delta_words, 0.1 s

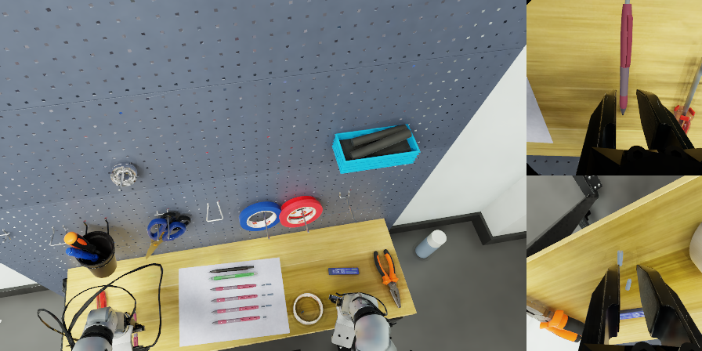R 230 1107 200, 5 99 13, -96 1 28, 16. L -334 1091 148, -1 100 7, -98 1 -21, 19. Camera 1132, 1 87 49, 100 -1 0

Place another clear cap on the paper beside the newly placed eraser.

R right 7 down 12 near 2 tipright 1 open 1 L right 0 tipaway 0 open 1
